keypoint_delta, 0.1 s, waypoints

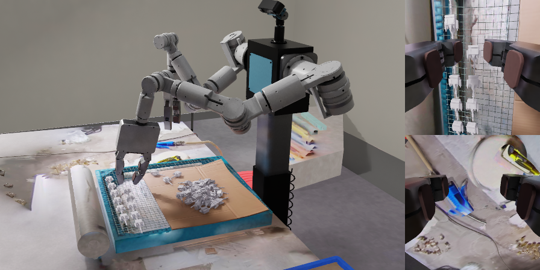R -159 765 2258, -2 100 -1, -36 -2 -93, 101. L -309 816 1687, -27 95 17, 93 21 28, 48. Camera 928, 0 34 94, 100 0 0

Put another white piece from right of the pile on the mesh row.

R500500498500500500500500500 L508481510502502500494499495
